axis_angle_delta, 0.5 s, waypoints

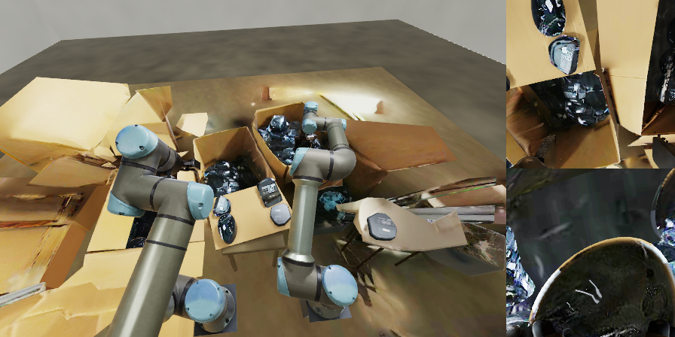R 847 -350 386, 0 -1 -100, 0 100 -1, 65. L 377 281 763, 49 -1 -87, 1 100 0, 87. Camera -123 53 1306, 66 -4 -75, -9 -100 -3

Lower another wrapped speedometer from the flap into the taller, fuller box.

right position: 0.9 -1.3 -1.6; rotation: 0.62 0.50 -0.61 0.6; gripper: 2.4
left gripper: 8.8
